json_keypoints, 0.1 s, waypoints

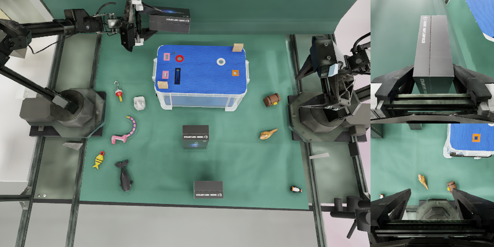R -28 -273 309, -1 43 -90, 100 2 0, 74. L 286 143 208, 33 -91 -26, -45 9 -89, 50. Camera -302 24 873, 30 2 -95, 2 -100 -1
{"right": {"points": [-27.2, -323.9, 417.9, -75.1, -273.5, 309.4, 18.9, -272.0, 309.3]}, "left": {"points": [247.4, 252.7, 239.1, 270.8, 146.5, 177.3, 302.1, 140.3, 239.5]}}

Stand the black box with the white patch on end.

{"right": {"points": [-27.7, -324.1, 417.9, -75.8, -273.9, 309.3, 18.4, -272.4, 309.2]}, "left": {"points": [248.1, 196.9, 274.9, 286.9, 89.7, 234.9, 295.5, 86.7, 260.7]}}
